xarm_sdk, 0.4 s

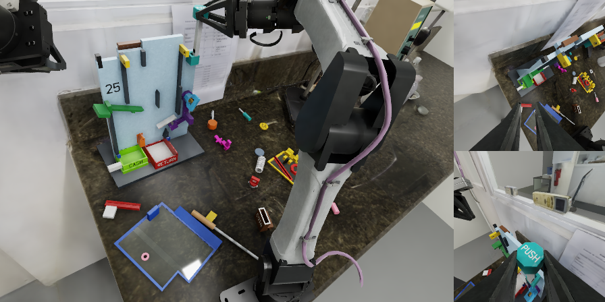R 465 -220 387, 51 82 -24, 84 -54 -6, 29. L 384 57 341, 46 -43 -78, -32 -90 30, 17. Camera -34 6 597, 54 -41 -74, -41 -89 20
right.set_servo_cartesian([464.5, -219.5, 387.2, -165.5, -75.6, 43.2])
right.set_gripper_position(279)
left.set_servo_cartesian([384.0, 56.8, 340.9, 158.6, -33.6, -7.6])
left.set_gripper_position(159)

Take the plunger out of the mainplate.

right.set_servo_cartesian([411.4, -226.5, 375.2, -179.0, -72.9, 59.1])
right.set_gripper_position(178)
left.set_gripper_position(153)
